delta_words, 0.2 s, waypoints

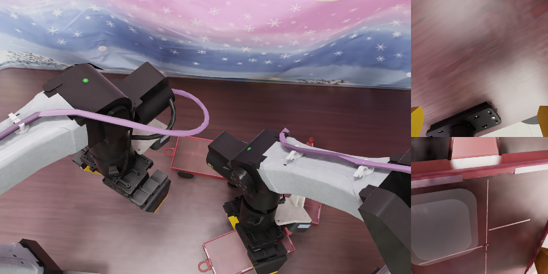R 80 792 176, -5 93 -35, 36 -31 -88, 80. L -129 672 251, 1 100 -5, 83 -3 -55, 93. Camera 827, 0 90 45, 100 0 0

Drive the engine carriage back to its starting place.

R right 2 up 7 near 1 tipaway 0 open 13 L right 0 open 1
